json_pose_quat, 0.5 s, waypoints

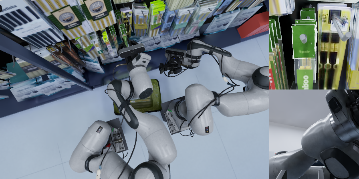R 240 -204 719, -36 68 64, 57 70 -42, 43. L 478 -46 755, 95 0 -31, -1 -100 -1, 21. Camera 98 29 1514, 13 -5 -99, -31 -95 1
{"right": {"position": [0.240, -0.204, 0.719], "rotation": [0.877, -0.312, -0.286, -0.226], "gripper": 0.043}, "left": {"position": [0.478, -0.046, 0.755], "rotation": [0.001, -0.809, 0.004, -0.587], "gripper": 0.021}}

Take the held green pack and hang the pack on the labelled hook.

{"right": {"rotation": [0.877, -0.312, -0.286, -0.225], "gripper": 0.042}, "left": {"position": [0.492, -0.047, 0.754], "rotation": [0.001, -0.778, 0.001, -0.628], "gripper": 0.000}}
